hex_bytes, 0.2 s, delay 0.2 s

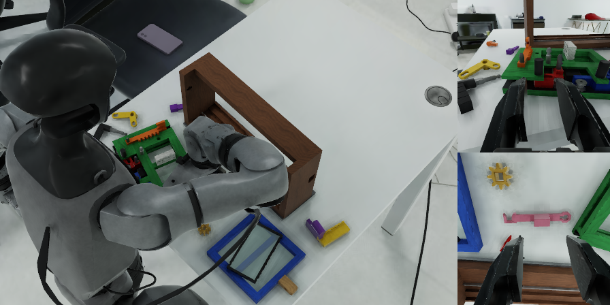R -46 993 570, 0 100 0, -73 0 68, 41. L -261 1017 641, 84 -2 54, 54 0 -84, 28. Camera 1054, 0 84 55, 100 0 0

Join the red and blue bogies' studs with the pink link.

80C8078AA7F98088017A9800800800800800800A42
